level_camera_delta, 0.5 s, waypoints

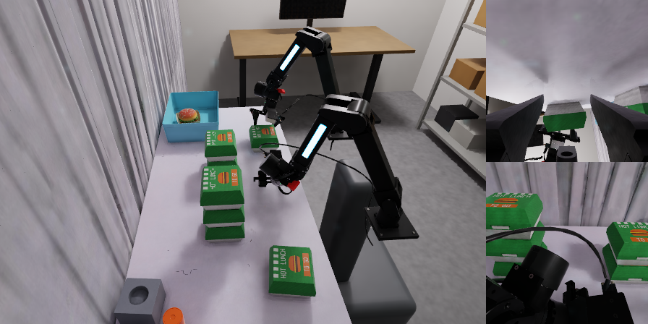R 91 756 1203, -28 90 -35, 95 31 3, 71. L 111 769 863, -15 68 72, -99 -10 -11, 59. Camera 794, 0 62 78, 100 0 0

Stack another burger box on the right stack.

R504497416498501501501 L500500500500500500501
